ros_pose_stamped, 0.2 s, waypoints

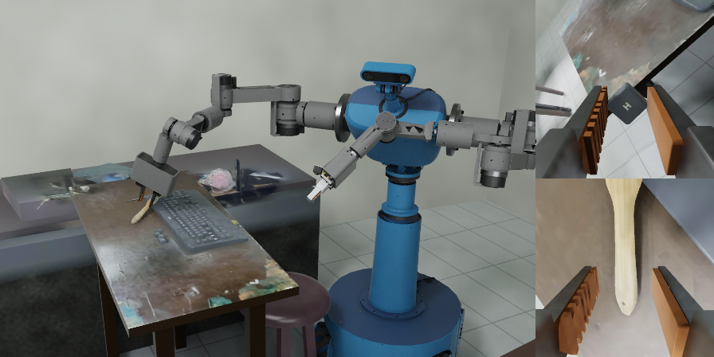R 612 -686 61, -6 -42 -91, -16 90 -40, 30. L 622 -114 176, 57 -51 -64, -82 -25 -52, 21. Base. Camera 2054 422 784, -85 -40 -34, -42 91 0
right_pose: {position: {x: 0.6119, y: -0.6858, z: 0.0612}, orientation: {x: 0.072, y: -0.974, z: 0.211, w: 0.046}}
right_gripper: {position: 0.0296}
left_pose: {position: {x: 0.6215, y: -0.1142, z: 0.1760}, orientation: {x: -0.669, y: 0.612, z: -0.422, w: 0.004}}
left_gripper: {position: 0.0215}
base: {forward: 0.0000, left: 0.0000, turn_left: 0.000}

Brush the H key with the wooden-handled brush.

right_pose: {position: {x: 0.6117, y: -0.6850, z: 0.0619}, orientation: {x: 0.072, y: -0.974, z: 0.211, w: 0.046}}
right_gripper: {position: 0.0278}
left_pose: {position: {x: 0.6215, y: -0.1144, z: 0.1758}, orientation: {x: -0.669, y: 0.612, z: -0.421, w: 0.004}}
left_gripper: {position: 0.0175}
